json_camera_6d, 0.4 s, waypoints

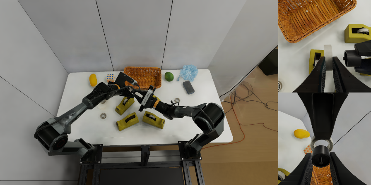R -20 3 853, -82 -46 34, 39 -88 -26, 23. L -70 -22 845, 36 -7 93, 83 47 -29, 10. Camera 974, -2 -52 -86
{"right": {"position": [-0.020, 0.003, 0.853], "rotation": [-0.417, 0.080, -0.905, 0.390, -0.884, -0.258], "gripper": 0.023}, "left": {"position": [-0.070, -0.022, 0.845], "rotation": [0.414, -0.882, -0.226, 0.835, 0.466, -0.292], "gripper": 0.010}}

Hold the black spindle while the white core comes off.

{"right": {"position": [0.020, 0.013, 0.833], "rotation": [-0.480, 0.044, -0.876, 0.388, -0.885, -0.257], "gripper": 0.000}, "left": {"position": [-0.025, -0.117, 0.963], "rotation": [0.338, -0.939, -0.062, 0.908, 0.342, -0.240], "gripper": 0.000}}
